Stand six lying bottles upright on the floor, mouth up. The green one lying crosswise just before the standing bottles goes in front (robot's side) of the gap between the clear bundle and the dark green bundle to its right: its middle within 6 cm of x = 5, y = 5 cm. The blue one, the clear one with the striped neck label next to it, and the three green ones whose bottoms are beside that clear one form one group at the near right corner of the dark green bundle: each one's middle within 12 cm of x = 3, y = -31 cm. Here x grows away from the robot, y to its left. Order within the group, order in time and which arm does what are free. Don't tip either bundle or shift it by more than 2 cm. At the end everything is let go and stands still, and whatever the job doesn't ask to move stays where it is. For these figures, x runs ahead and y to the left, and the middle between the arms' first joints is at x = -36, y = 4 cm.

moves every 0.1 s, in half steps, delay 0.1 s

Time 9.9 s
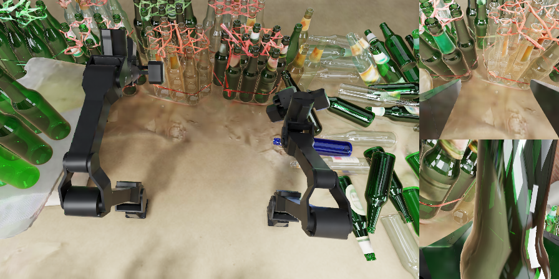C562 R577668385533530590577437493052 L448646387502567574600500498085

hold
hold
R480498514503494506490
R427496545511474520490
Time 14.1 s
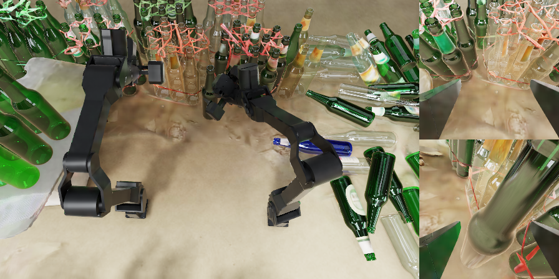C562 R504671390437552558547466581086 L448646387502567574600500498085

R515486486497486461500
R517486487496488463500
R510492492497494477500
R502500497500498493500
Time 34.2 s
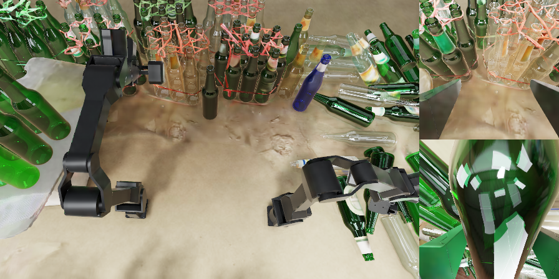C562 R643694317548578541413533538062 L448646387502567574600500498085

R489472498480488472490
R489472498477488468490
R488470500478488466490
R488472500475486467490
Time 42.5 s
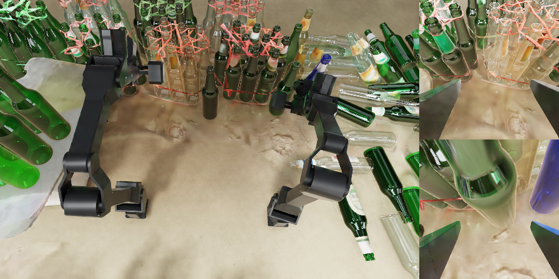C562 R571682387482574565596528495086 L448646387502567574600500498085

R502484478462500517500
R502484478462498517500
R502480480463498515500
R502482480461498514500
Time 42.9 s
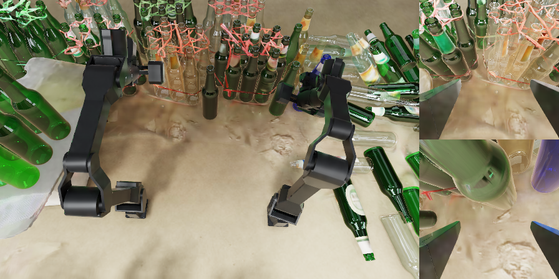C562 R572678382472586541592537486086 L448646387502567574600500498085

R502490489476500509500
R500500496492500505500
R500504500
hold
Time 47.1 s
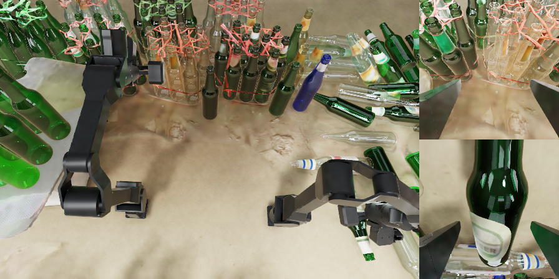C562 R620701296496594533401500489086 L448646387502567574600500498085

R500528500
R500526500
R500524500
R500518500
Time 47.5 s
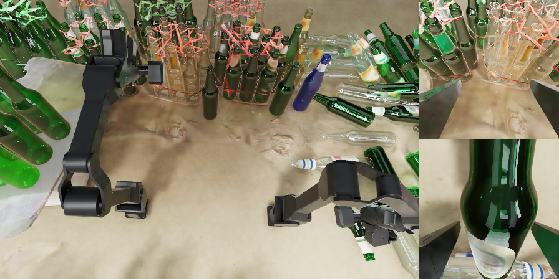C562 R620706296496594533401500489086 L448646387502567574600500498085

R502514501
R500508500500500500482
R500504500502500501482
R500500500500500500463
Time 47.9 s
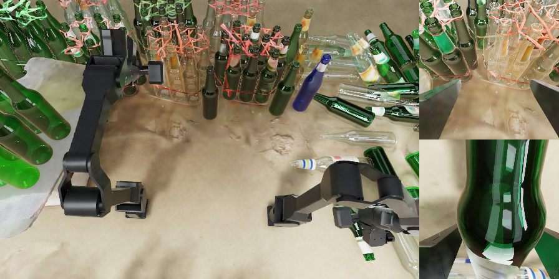C562 R620708296496594534401500489065 L448646387502567574600500498085

R500500500500500500472
R500500500500500500475
R499502502500500500477
R500490500500500500477
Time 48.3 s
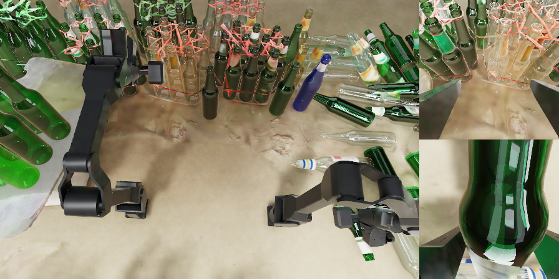C562 R620708295496594534401500490061 L448646387502567574600500498085

R499478502500500500477
R503472499498500492490
R502470501496500486490
R501472498494498478490
R501472498491498472490
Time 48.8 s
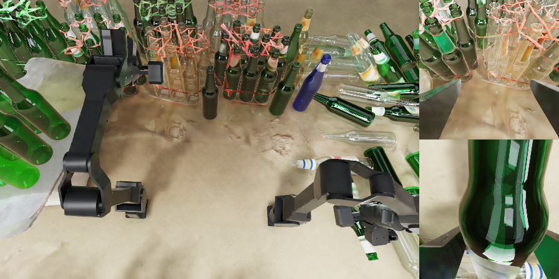C562 R620702295503595532401507489061 L448646387502567574600500498085

R503472499491498467490
R503472499491498467490
R502470501491498464490
R500470500491498464490
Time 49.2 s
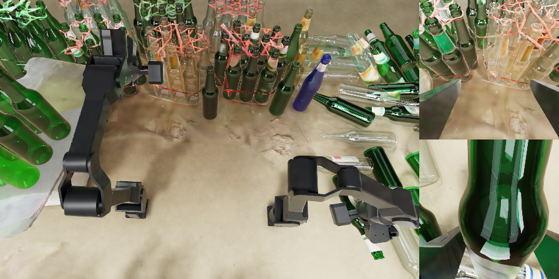C562 R619696296524593526405529486061 L448646387502567574600500498085

R500472500491498464490
R503470499491498464490
R503468499491498464490
R500468500489498463490
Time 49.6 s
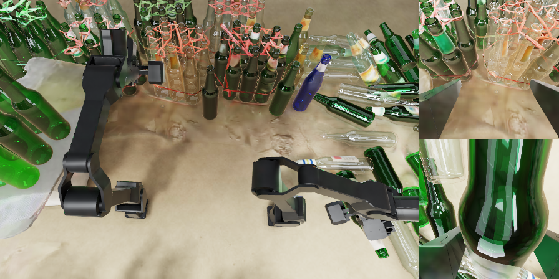C562 R619690296546586521415549483061 L448646387502567574600500498085

R500470500489498463490
R500470500492498463490
R500468500492498463490
R499466502490498462490
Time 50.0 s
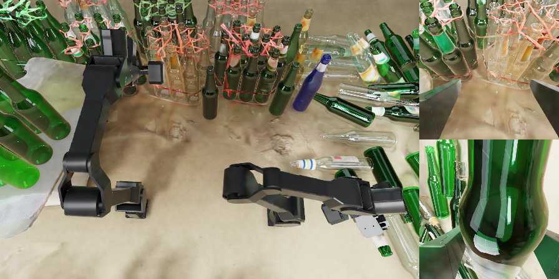C562 R618685296563575517428566479061 L448646387502567574600500498085

R499466502490498462490
R497468501489498463490
R497468501489498463490
R497466501490498462490
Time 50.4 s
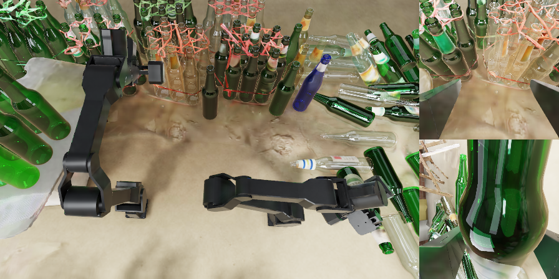C562 R617678296582556514449581471061 L448646387502567574600500498085

R497466501492498463490
R496466500492496463490
R497478501493498477490
R500490500498500492490
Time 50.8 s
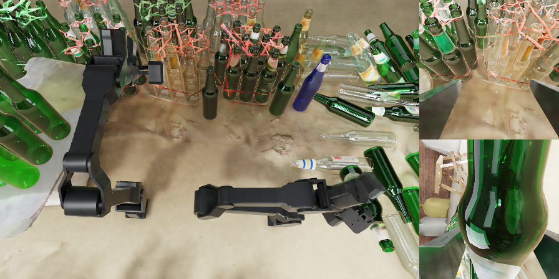C562 R616673297592537513469589466061 L448646387502567574600500498085

R502494501
R500494500
R500496500
R500494500
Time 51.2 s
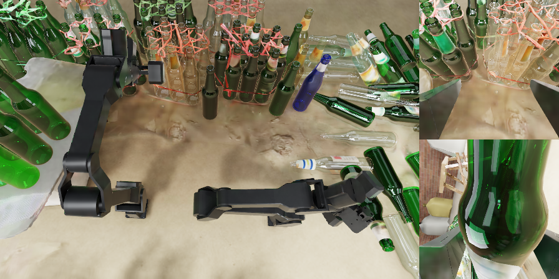C562 R616673296592537512469589466061 L448646387502567574600500498085

hold
hold
hold
hold
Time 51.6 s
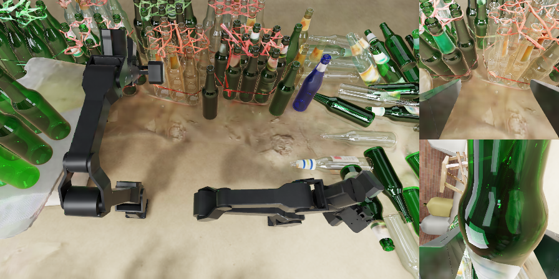C562 R616672297592536513470589466061 L448646387502567574600500498085

hold
R502496504497498498490
R507492516492490498490
R514486531483478497490
R520478549474468494490
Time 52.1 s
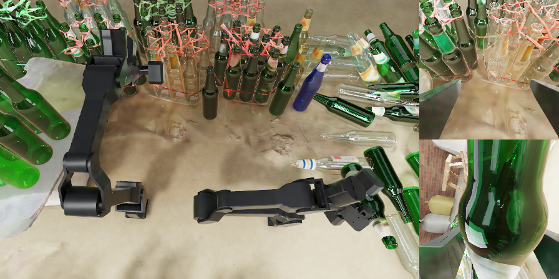C562 R617671299592535516474588460061 L448646387502567574600500498085

R524474565467458490490
R527474583463452488490
R527474600459446483490
R522474617457442479490
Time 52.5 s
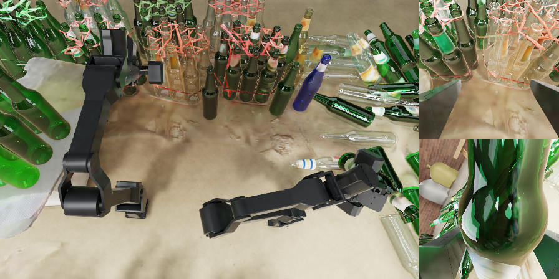C562 R622666316585536538498575434061 L448646387502567574600500498085

R514480629455438474490
R505484645457436467490
R491496653458436466490
R475500657461438463490
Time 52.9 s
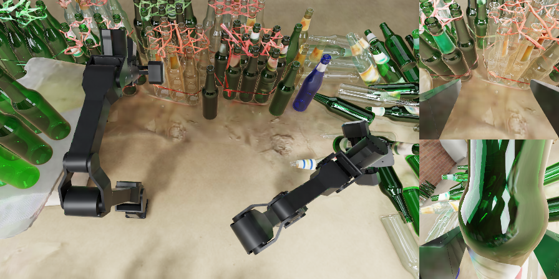C562 R623664345570535563544548424061 L448646387502567574600500498085

R462508652467442462490
R450516644471444462490
R439520631477448463490
R436522613480456467490
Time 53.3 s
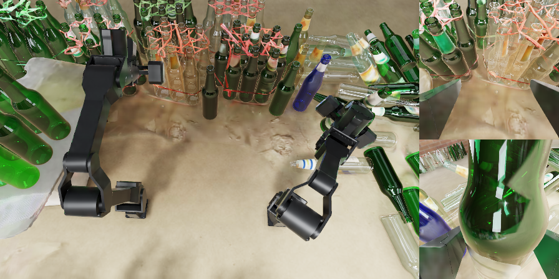C562 R613667373550534580580518443061 L448646387502567574600500498085

R441522588486466473490
R454518563491474481490
R473510538495484488490
R489506514497494494490
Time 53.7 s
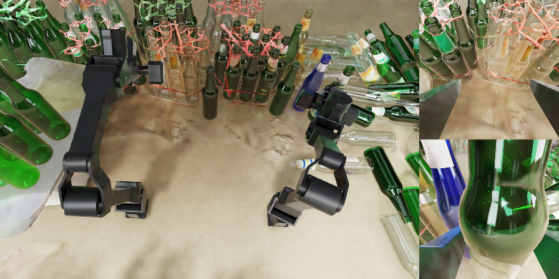C562 R603671387538533586591502459061 L448646387502567574600500498085

R496500502
hold
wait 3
R498510499
R495520501
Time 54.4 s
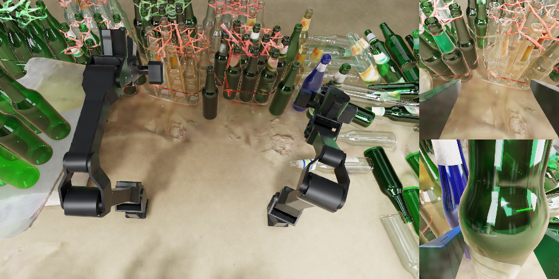C562 R602671387538533586591501459061 L448646387502567574600500498085

R496526500
R496526500
R496526500
R496526500
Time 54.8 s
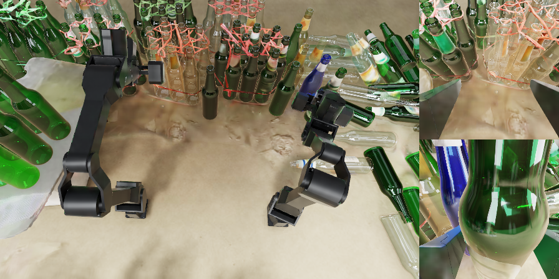C562 R602676387538533586591500459061 L448646387502567574600500498085

R497528498
R497528498
R498522499
R498520499
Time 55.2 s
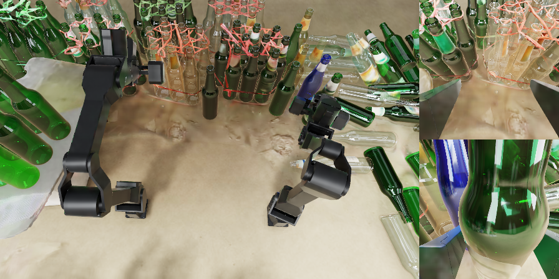C562 R601681387538533586591500460061 L448646387502567574600500498085

R499512502
R499510502
R499514502
R498520499
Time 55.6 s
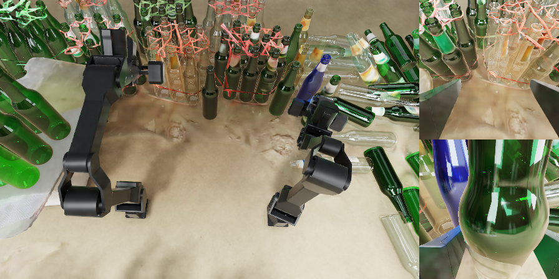C562 R601684387538533586591500460061 L448646387502567574600500498085

R498514499499500502525
R498506499499500502525
R499500502500500500522
R498502499
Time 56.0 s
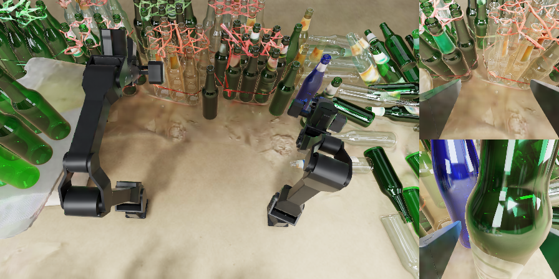C562 R601684387538532587591500459087 L448646387502567574600500498085

R497500489
R492496479
R489494475493494496500
R492496474487488490500
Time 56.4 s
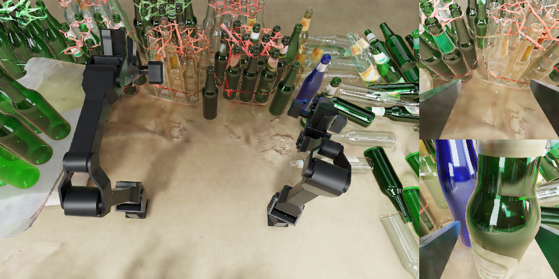C562 R600682384538532587592499460086 L448646387502567574600500498085

R493496477482480483500
R493494477480476479500
R495494476478476478500
R494492478478476478500
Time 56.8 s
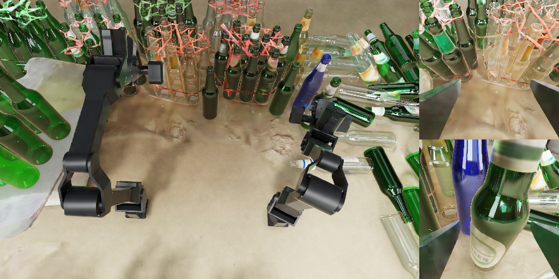C562 R599681380531537587595484473086 L448646387502567574600500498085

R497494477477476480500
R497494477477476480500
R499494478478476478500
R499492478478476478500
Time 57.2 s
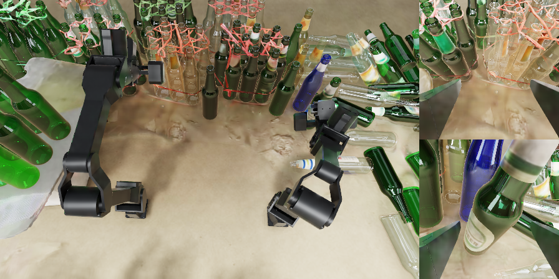C562 R599678375522547585594465495086 L448646387502567574600500498085

R500490481480476479500
R501492479478476478500
R503490479478476478500
R502490480477474480500
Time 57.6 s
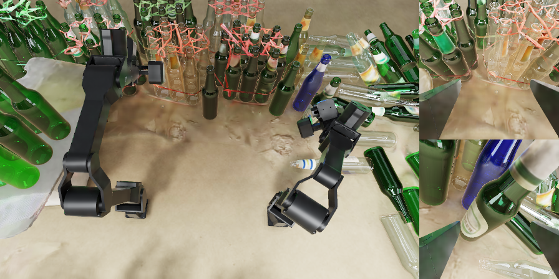C562 R599676371516556581586452516086 L448646387502567574600500498085

R505488480480476479500
R505490480480476479500
R505492480477476480500
R506488478478476478500
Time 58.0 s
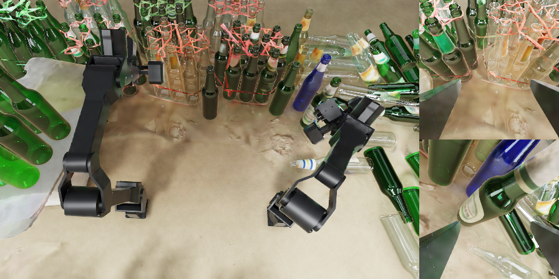C562 R601673367512565575573443537086 L448646387502567574600500498085

R507488481478476478500
R508490479477476480500
R509488480479476481500
R509488480480476479500
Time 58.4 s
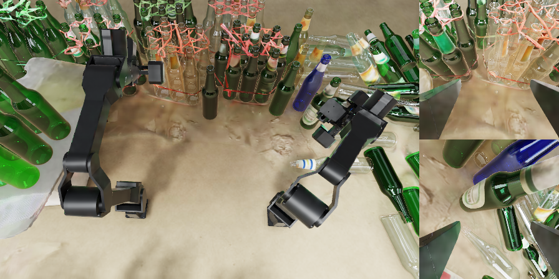C562 R603669363510573568556440557086 L448646387502567574600500498085

R504496489488486488500
R500502496495496497500
R498506499
R498506499
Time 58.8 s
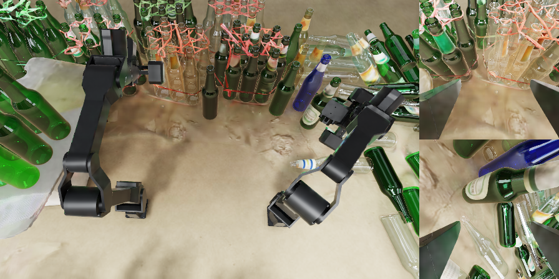C562 R604668361511575565549439563086 L448646387502567574600500498085

R500504500
R500504500
hold
hold
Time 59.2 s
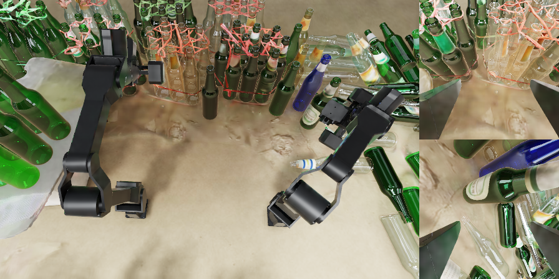C562 R604669361510576564549440563086 L448646387502567574600500498085

hold
R503510495495500497500
R513530482481496489500
R527554465465492477500
R537570445448486470500
R540576428436480467500
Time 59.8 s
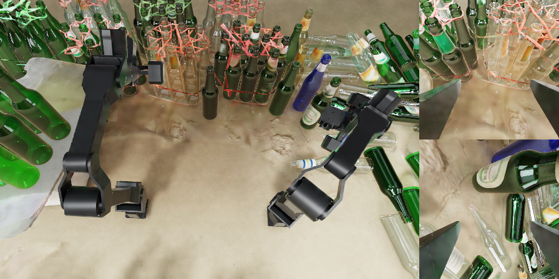C562 R608677355518586548538449577086 L448646387502567574600500498085

R539572418429472467500
R533562417428470472500
R525548422433470479500
R519532437445474486500
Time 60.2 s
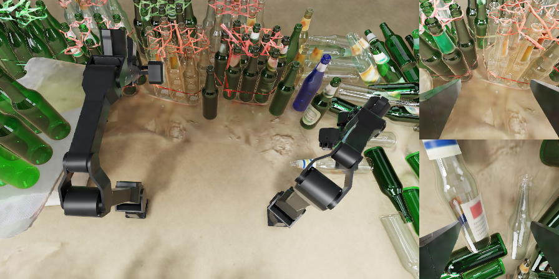C562 R615689339530595509513487598086 L448646387502567574600500498085

R513516459466482491500
R506506482486492496500
hold
hold
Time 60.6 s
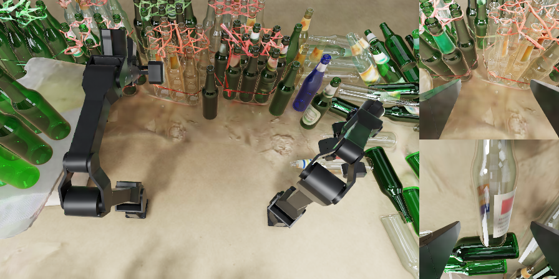C562 R617692334533594497504502600086 L448646387502567574600500498085

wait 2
R500510500
R502520501500498500500
R501530498
R500530500
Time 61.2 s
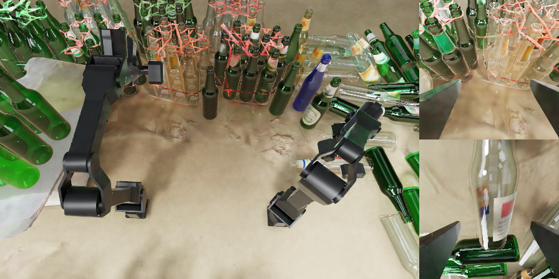C562 R617695334533594497503502600086 L448646387502567574600500498085

R500528500
R500526500
R500528500
R501528498
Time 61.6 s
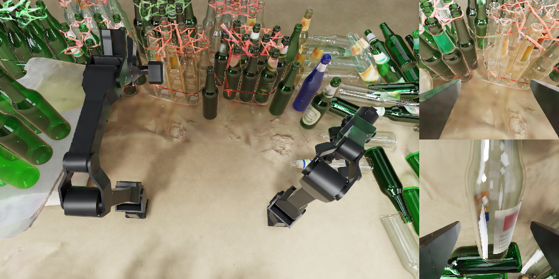C562 R617700334533594497503502600086 L448646387502567574600500498085

R498528499
R501528498
R500524500
R500522500
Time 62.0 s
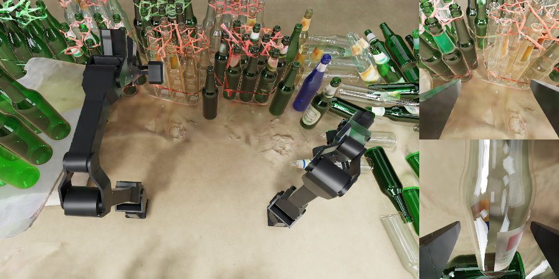C562 R617706334533594497504502600086 L448646387502567574600500498085

R498518499
R498516499
R500508500500498500482
R501504498500498500482
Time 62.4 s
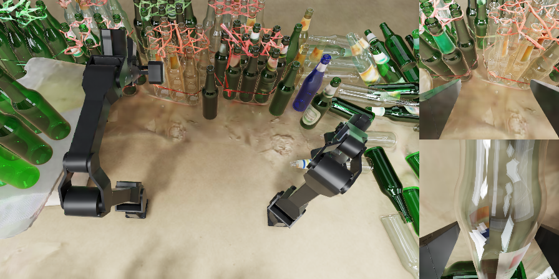C562 R617708334533594497503501600074 L448646387502567574600500498085

R500500500500500500463
R500500500500500500474
R500500500500500500478
R500500500500500500480
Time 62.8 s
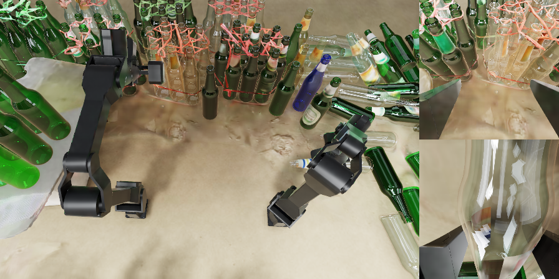C562 R617708333533594497503502600058 L448646387502567574600500498085

R500490500500500500480
R498478499500500500480
R498470503510508499490
R498470503517518498490
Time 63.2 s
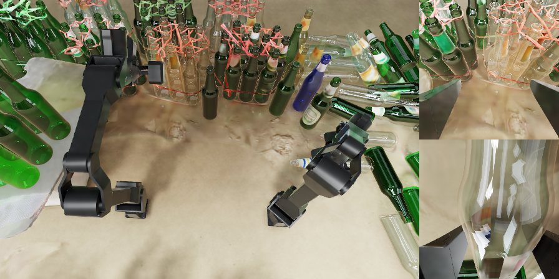C562 R616705333533594498504500600058 L448646387502567574600500498085

R495472501524524498490
R494472503529526498490
R492474505531526499490
R492474505530526497490
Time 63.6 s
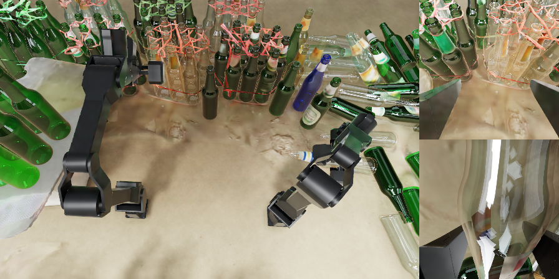C562 R615700334534594510521482596058 L448646387502567574600500498085

R491476504530528497490
R491478504529528498490
R491476504529528498490
R491474504530528497490
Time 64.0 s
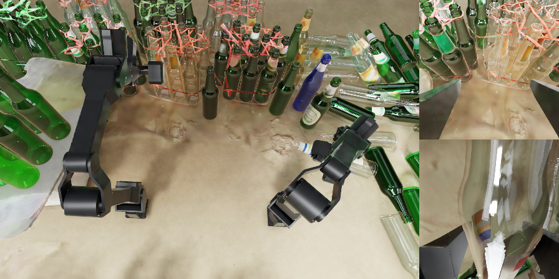C562 R613696335538590521539464585058 L448646387502567574600500498085

R488478505530526497490
R488478505532526498490
R487478506532528498490
R487476506530528497490
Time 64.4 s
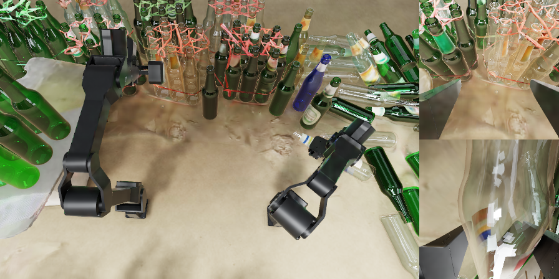C562 R610693336545584531553447566058 L448646387502567574600500498085

R485476505530528497490
R486476504530528497490
R484478504529526498490
R484478504530526497490
